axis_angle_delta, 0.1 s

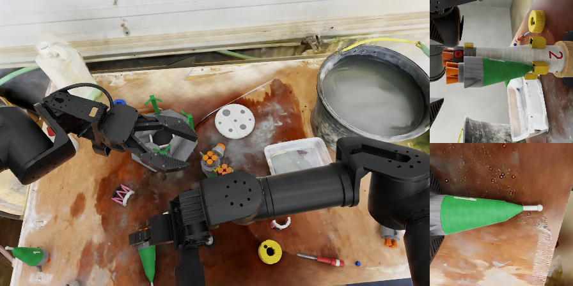R 258 160 23, 0 51 -86, -14 85 51, 42. L 398 30 228, -30 -92 -27, 95 -31 0, 58. Camera 155 -5 761, 44 -3 -90, -7 -100 0

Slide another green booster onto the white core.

right position: 0.6 -0.4 -0.2; rotation: -0.35 -0.48 -0.81 0.9; gripper: 0.0
left position: 0.0 0.0 0.0; rotation: -0.32 0.55 0.78 0.1
